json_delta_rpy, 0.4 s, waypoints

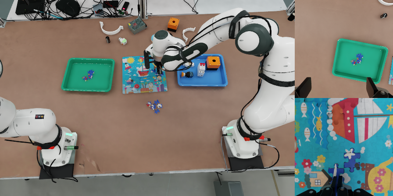R 435 -83 25, 1 0 -100, 100 4 1, 6. L 530 491 506, 0 4 -100, 10 -99 -4, 90. Camera -233 9 1076, 41 0 -91, -4 -100 -1

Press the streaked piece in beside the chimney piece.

{"right": {"position": {"x": -4.7, "y": -1.2, "z": -8.9}, "rotation": {"roll": -0.1, "pitch": 0.7, "yaw": -0.2}}}
